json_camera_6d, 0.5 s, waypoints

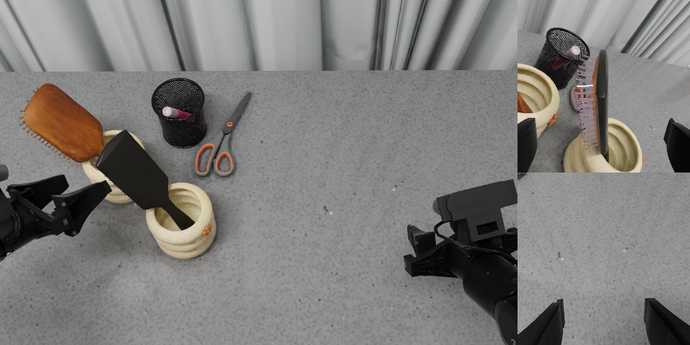R 232 75 708, -18 -26 95, 97 -22 12, 54. L -249 21 734, 61 -46 65, 76 11 -64, 86. Camera 861, -1 -48 -88
{"right": {"position": [0.232, 0.075, 0.708], "rotation": [-0.179, -0.938, -0.295, 0.967, -0.223, 0.121], "gripper": 0.054}, "left": {"position": [-0.249, 0.021, 0.734], "rotation": [-0.225, -0.881, -0.417, 0.763, 0.107, -0.637], "gripper": 0.086}}

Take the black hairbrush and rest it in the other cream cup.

{"right": {"position": [0.232, 0.075, 0.708], "rotation": [-0.179, -0.939, -0.294, 0.967, -0.222, 0.121], "gripper": 0.055}, "left": {"position": [-0.259, 0.026, 0.716], "rotation": [-0.246, -0.883, -0.399, 0.770, 0.072, -0.634], "gripper": 0.086}}
